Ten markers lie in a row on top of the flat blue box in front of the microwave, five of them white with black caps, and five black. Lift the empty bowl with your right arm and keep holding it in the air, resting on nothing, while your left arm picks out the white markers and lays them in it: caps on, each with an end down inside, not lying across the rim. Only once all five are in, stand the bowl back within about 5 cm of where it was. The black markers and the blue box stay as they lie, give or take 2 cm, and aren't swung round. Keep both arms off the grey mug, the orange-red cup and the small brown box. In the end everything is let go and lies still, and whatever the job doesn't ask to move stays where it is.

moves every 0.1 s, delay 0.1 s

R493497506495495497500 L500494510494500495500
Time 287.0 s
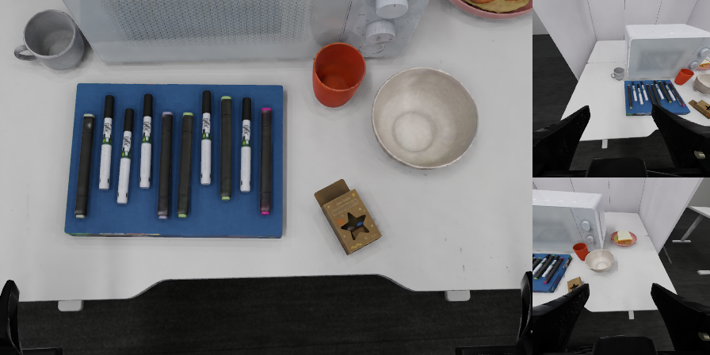C577 R577652260502555583600497500100 L424651258503548588600498497100

R486494512490490495500 L501488520487501491500
R482492518487487494460 L505484531484501489460
R480490521488486494460 L508482539485500490460
R485491519492489496460 L508485534489499492460
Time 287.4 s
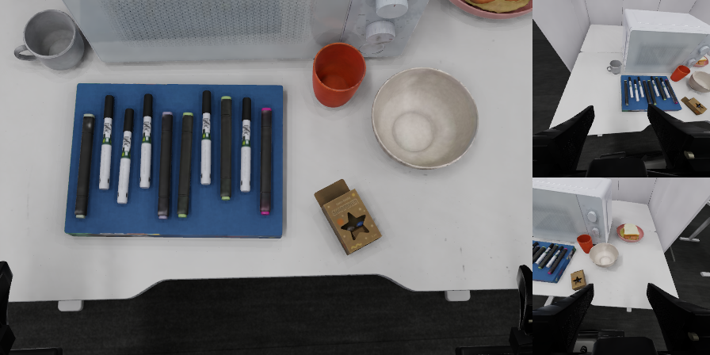C577 R572652263496567574599492513066 L425648265509563577599489497066

R487492520493490497468 L512490534490499494460
R487493522493490498481 L517493536490500495467
R486494524492489498494 L522495540490500496484
R490494518496492498500 L516494529494499497500
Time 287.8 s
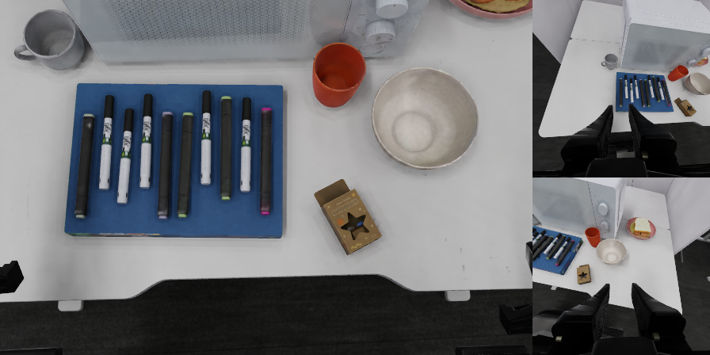C577 R568650269490575566597491525035 L430647276513574567599484499021

R491496521496492499500 L518497527495499498500
R490497526495490500500 L523501529495499499500
R488497531493488501500 L529503534494499500500
R490496524496491501500 L521501526496499499500
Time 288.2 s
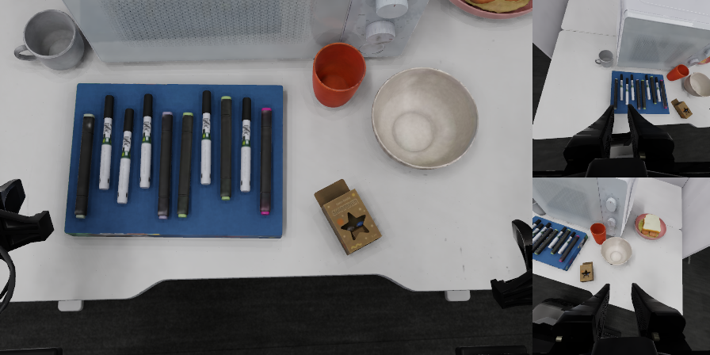C577 R565651276484580558593493535035 L437649284512579560599484501021

R491499526496491501500 L522503523497499500500
R491503531495491502500 L527507524496500500500
R490505538494488502500 L534508527496500500500
R493502529497492502500 L525506521
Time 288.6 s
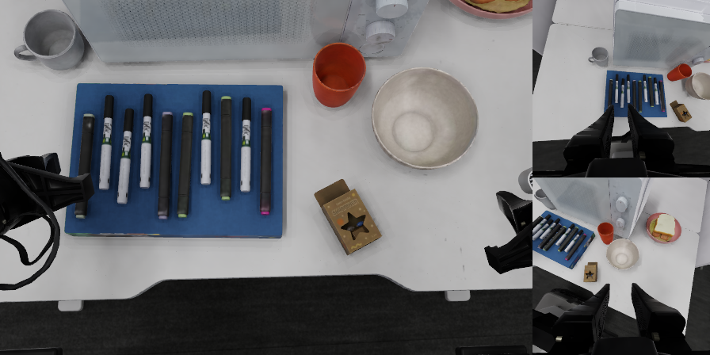C577 R562652284477584549589498545035 L445652291510584554599486503021

R495504530498493502500 L526508518498500501500
R496508534497492503500 L530510518498500501500
R496512541496491504500 L536514521498501501500
R497508530498494503500 L527509516
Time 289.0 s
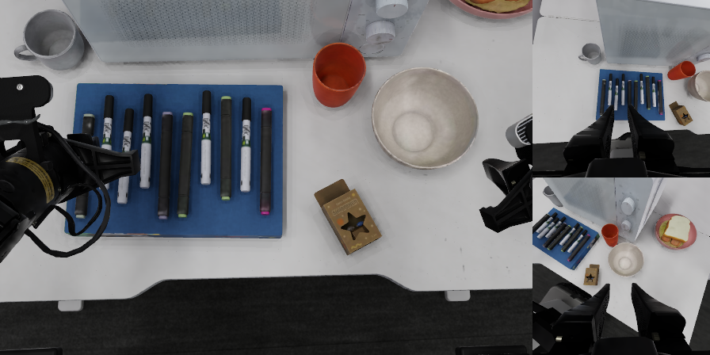C577 R561655294470586542584504554035 L453657296508587549599489503021

R498510529498494503500 L528510514499500501500
R500513532498494504500 L532513513499500501500
R500517538498493505500 L537518514498501502500
R500513529499495504500 L527513511
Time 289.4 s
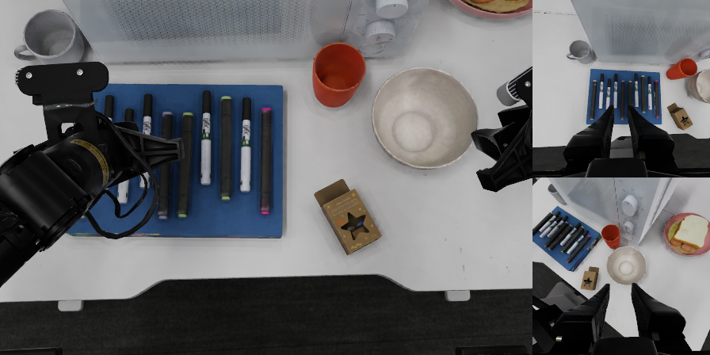C577 R560661303463586534580511559035 L462663299506588546600492503021

R501514527500496504500 L528514509500501501500
R503518529500496504500 L531516508500501501500
R504523534499495505500 L537521508499501501500
R504516526500497504500 L528514506
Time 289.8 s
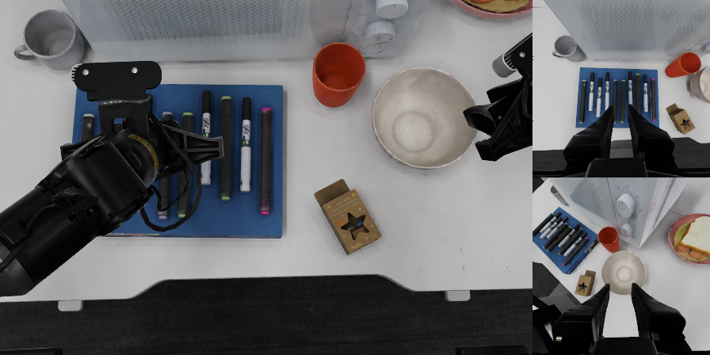C577 R561667312457585530576516563035 L471669301503590544600495502021

R504517525500497504500 L528516504500501501500
R505521526500497504500 L530519503
R506525528500497504500 L534522503500501501500
R505520522501498504500 L527517503
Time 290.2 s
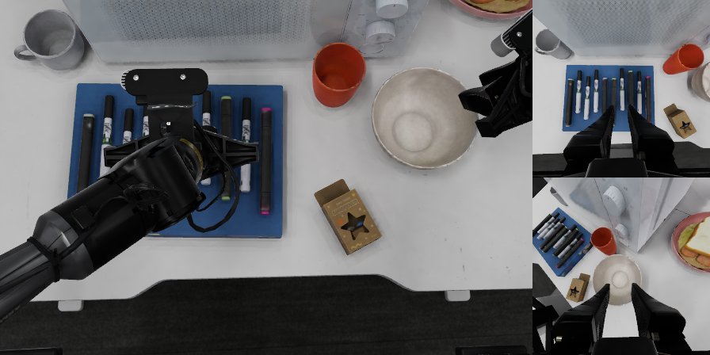C577 R562675319452584527573521566035 L480676301501590543600498501021

R505517519501499503500 L523514502501501501500
R505515516501499503500 L520512501
R505514515 L520511500
R504512513501499502500 L518510500501501500500
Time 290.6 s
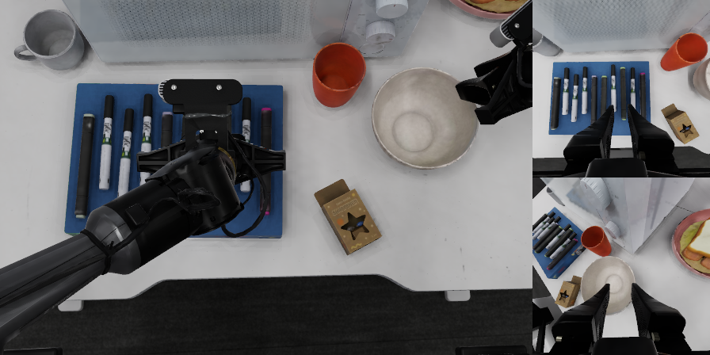C577 R564681324449582526571523567035 L485682301499591542600501500021

R504510511 L515508500
R503508510 L513506501
R503507509501500502500 L512505501
R503506509 L512504501501501499500
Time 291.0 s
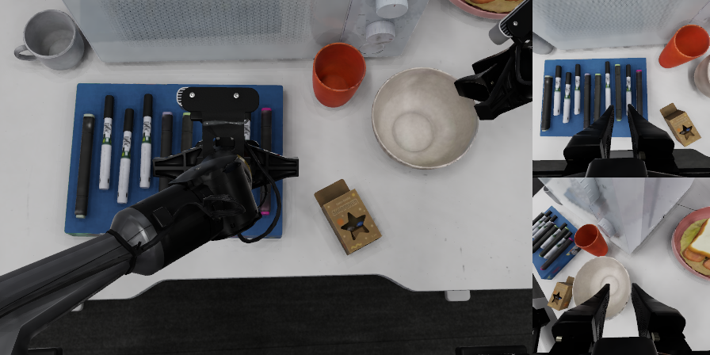C577 R564684326448581526570523567035 L488685300499591542600502500021

R503506508 L512504501
R503507508 L511504501
R503504507 L509502501
R503502506 L507500501
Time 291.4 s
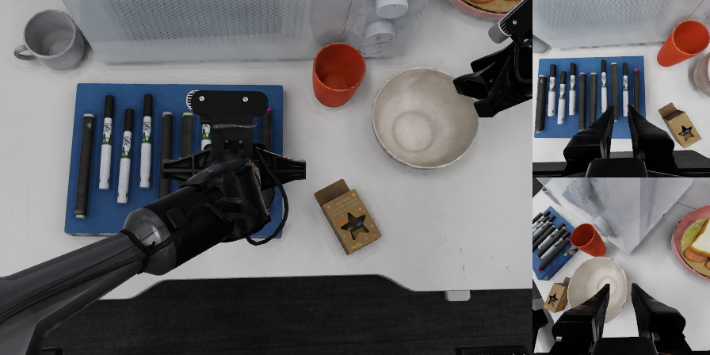C577 R565686327447581526570524567035 L490687300499591542600502499021

R502500504 L506499501
R502500503 L506499502
R502500503 L504499502
R502500503 L503499501
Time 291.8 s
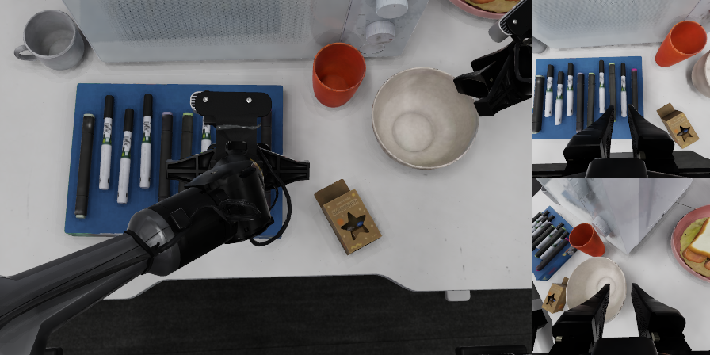C577 R565686328447581526570524567035 L491686300500590543600501499021

R501500503
R500500502
hold
hold
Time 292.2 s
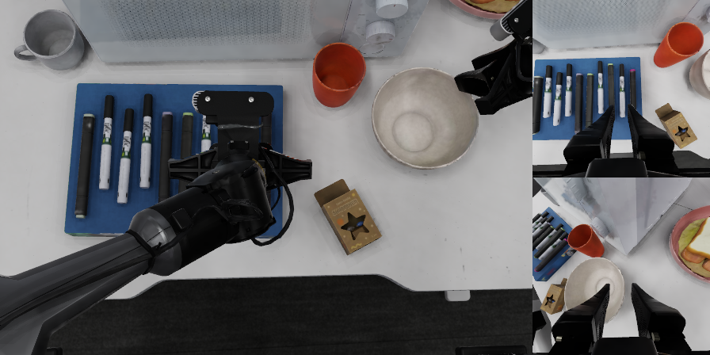C577 R565686328447581527570524567035 L492686300500590543600501499021

hold
R498510501 L500508500499500501500
R496521503 L501515500
R494529503 L502521500
R493533501 L502523499
R492530497 L500525498500501501500
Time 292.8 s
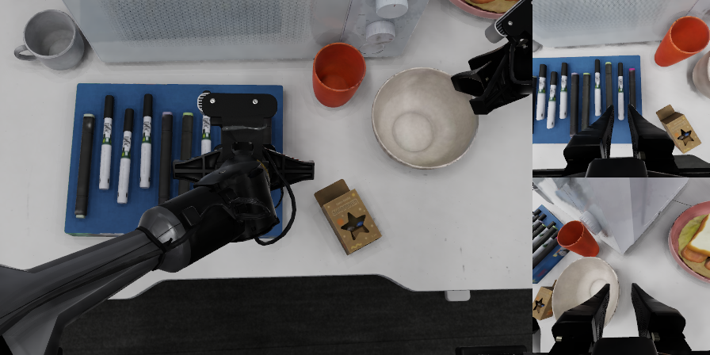C577 R565694331448580528571523567035 L493691301500590543600500499021

R494526496 L499526497
R495516495499499501466 L498519497
R496509495499499501466 L497511497
R496504495499499501481 L496505497
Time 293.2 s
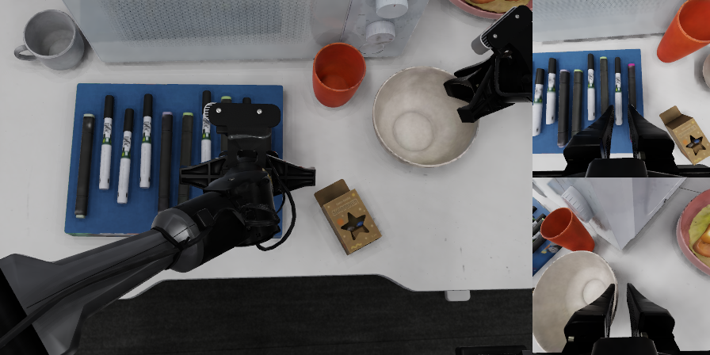C577 R564699330447580528571523567006 L494697301500590543600501498021

R497503496499499500495 L496504497
R497503495499499500495 L496504497
R498503495499499500495 L496504497
R497488495 L497503498
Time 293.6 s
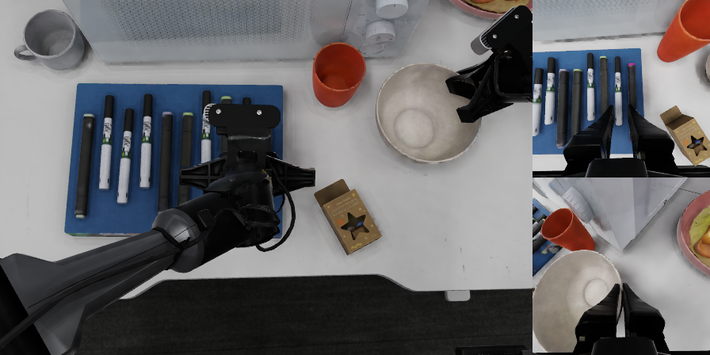C577 R564699331447580528571523567006 L493697300500590543600501498021

R498473495 L498502498
R498466495500498500495
R490458491503497500495
R483455488506496500495
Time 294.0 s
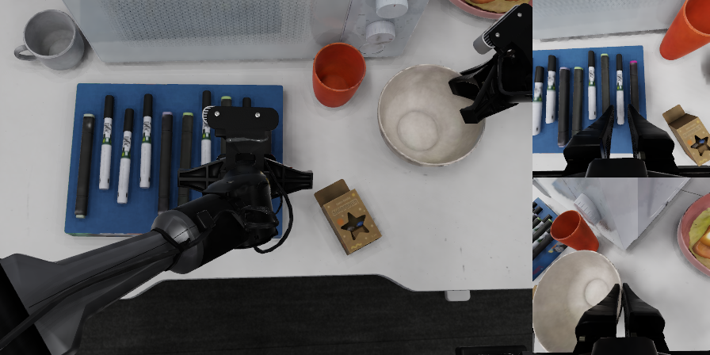C577 R564693329448581527570522568006 L493698300499590543600502498021

R481460487506496500495
R475470480506495500495
R473478477506496500495
R473482477506496500495
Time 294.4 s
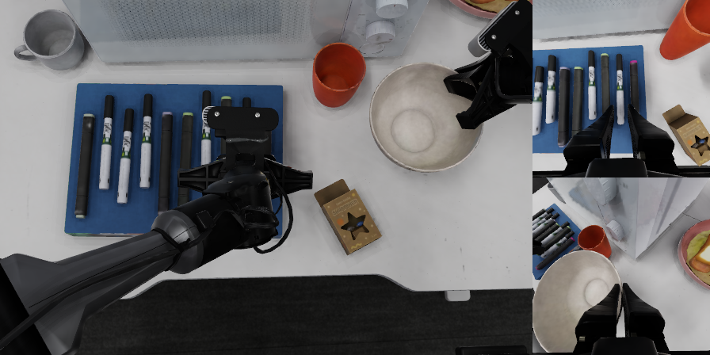C577 R557685323447580529566517573006 L493698300499590543600502498021

R481485487505498500495
R485485491505499500495
R486485493505499500495
R486486492505499501495
